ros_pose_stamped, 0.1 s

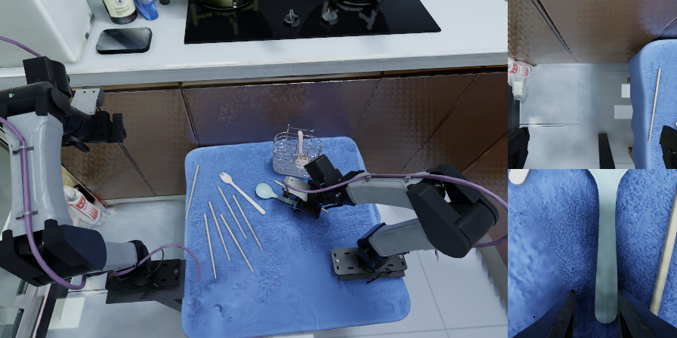R 184 -138 15, 20 43 -88, 91 -42 0, 28. L 274 357 296, 45 1 -89, 1 -100 -1, 90. Camera -186 10 840, 53 -2 -85, -6 -100 -1
right_pose: {position: {x: 0.1837, y: -0.1384, z: 0.0146}, orientation: {x: -0.817, y: -0.522, z: -0.206, w: 0.134}}
right_gripper: {position: 0.0281}
left_pose: {position: {x: 0.2738, y: 0.3571, z: 0.2963}, orientation: {x: -0.972, y: -0.005, z: -0.233, w: 0.004}}
left_gripper: {position: 0.0896}

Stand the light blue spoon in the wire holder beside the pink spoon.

right_gripper: {position: 0.0000}
left_pose: {position: {x: 0.2737, y: 0.3570, z: 0.2964}, orientation: {x: -0.972, y: -0.005, z: -0.233, w: 0.004}}
